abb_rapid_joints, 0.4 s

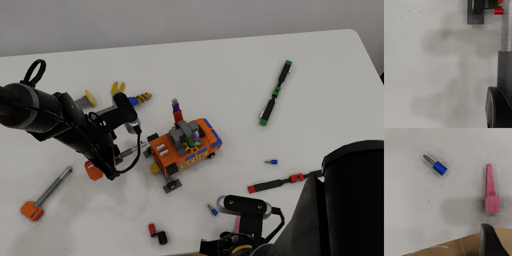R joints 76 131 -41 96 -29 -6, 153 -81 56, 42 -10 -90, -27 -96 -2, 27. L joints -19 126 -60 -35 17 80, 349 147 78, 12 -23 -96, -91 -40 -1, 12. Camera 19 24 718, 51 -6 -86, -11 -99 0
T_ROB_R: MoveAbsJ [75.8,130.5,-40.7,96.2,-29.0,-5.8], vmax, fine, tool0;
T_ROB_R: g_MoveTo 27.3;
T_ROB_L: MoveAbsJ [-18.9,126.2,-60.3,-34.8,16.9,80.3], vmax, fine, tool0;
T_ROB_L: g_MoveTo 11.5;

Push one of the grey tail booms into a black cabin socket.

T_ROB_R: g_MoveTo 26.2;
T_ROB_L: MoveAbsJ [-19.3,126.5,-61.0,-34.7,16.9,79.8], vmax, fine, tool0;
T_ROB_L: g_MoveTo 0.2;
